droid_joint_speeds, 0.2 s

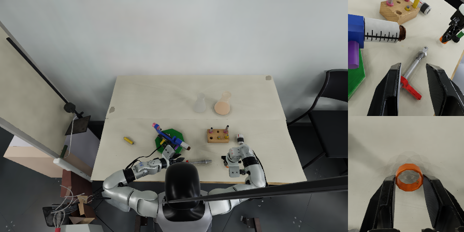R joints -44 -76 34 13 -44 -80 56, 221 -264 26, -1 -1 -100, 1 100 -1, 28. L joints -49 74 -53 -42 -98 20 15, 240 -3 117, 38 -83 -41, -77 -53 35, 27. Camera -96 17 1053, 53 1 -85, -3 -100 -3

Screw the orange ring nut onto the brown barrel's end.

[0.12, -0.47, 0.20, -0.93, 0.96, 0.90, 0.33, 1.00, 0.00, 0.00, 0.00, 0.00, 0.00, 0.00, 0.00, 0.67]
